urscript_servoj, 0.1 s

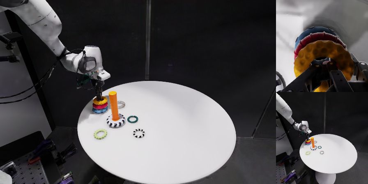R joints 39 36 -13 -113 15 149 48, 544 262 47, -1 0 -100, 53 85 -1, 29. Camera 195 -488 541, 59 65 -48, 74 -68 -1
servoj([0.6796, 0.6370, -0.2245, -1.9776, 0.2630, 2.5929, 0.8440])
rq_move(171)

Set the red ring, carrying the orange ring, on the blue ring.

servoj([0.6981, 0.6167, -0.2381, -2.0172, 0.2608, 2.6235, 0.8713])
rq_move(217)
